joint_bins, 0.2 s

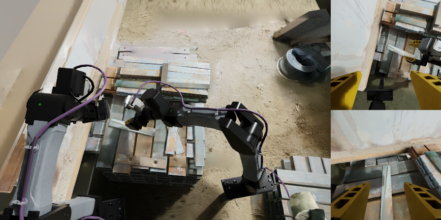R joints 48 115 78 4 -15 -9, 344 134 123, 34 77 -53, 91 -41 -1, 66. L joints -16 79 97 -83 -8 -14, 278 254 294, 45 1 -89, 1 -100 -1, 93. Camera -96 56 889, 50 -8 -86, -17 -99 0

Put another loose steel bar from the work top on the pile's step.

128 137 113 153 128 128 181 128 128 128 128 128 128 255
